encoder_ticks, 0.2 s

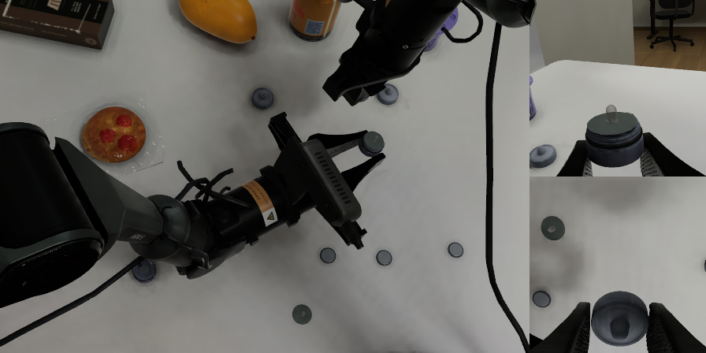R joints 14 112 -79 6 57 -26, 370 -184 115, 2 11 -99, 64 -77 -7, 29. L joints -60 141 -67 1 -65 2, 295 -188 96, 52 -85 -8, -86 -52 -1, 25. Camera 3 -6 708, 39 -10 -92, -1 -99 10
2206,3319,1149,2111,2698,1747,29,1368,3651,1282,2055,1310,2074,25

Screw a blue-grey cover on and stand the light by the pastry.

2199,3233,1196,2133,2734,1382,17,1362,3675,1253,2042,1314,2089,5
